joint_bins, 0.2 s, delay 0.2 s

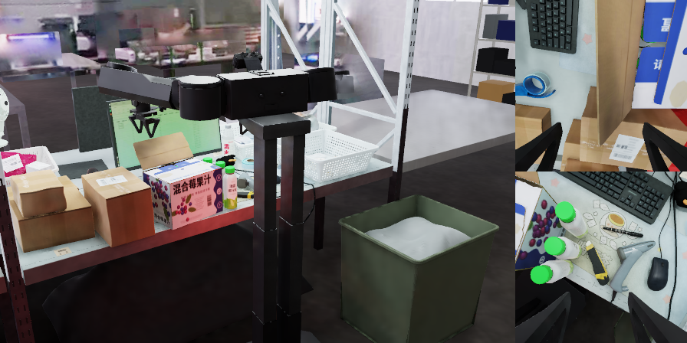R joints -75 47 88 -99 -81 -15 57, 609 -182 301, 33 26 -91, 61 -79 0, 59. L joints 92 -27 -109 50 87 -50 -68, 690 219 323, 2 -2 -100, -96 -29 -1, 80. Torso joints 17. Base. Camera -1263 714 876, 84 -43 -34, -45 -89 0

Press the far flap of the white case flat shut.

128 128 128 128 128 128 128 154 124 128 127 131 130 136 126 204 128 128 128 128
